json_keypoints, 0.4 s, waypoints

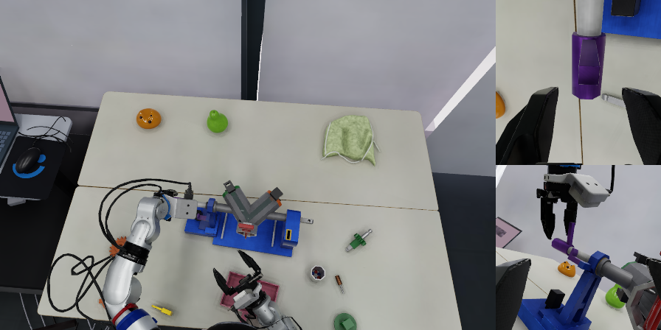R 253 44 150, 66 66 37, 50 -75 43, 81. L 407 208 163, 47 -9 -88, -88 7 -47, 44. Camera 39 -18 1109, 47 3 -88, 6 -100 0
{"right": {"points": [173.9, -34.9, 105.7, 227.5, 81.6, 128.2, 278.1, 6.1, 172.0]}, "left": {"points": [351.4, 218.3, 268.2, 379.4, 210.3, 147.5, 435.3, 205.7, 177.6]}}

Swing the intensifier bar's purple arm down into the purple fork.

{"right": {"points": [173.9, -34.9, 105.6, 227.4, 81.9, 127.9, 278.5, 5.7, 172.0]}, "left": {"points": [373.8, 210.4, 243.7, 394.2, 204.2, 121.3, 452.1, 198.0, 148.1]}}
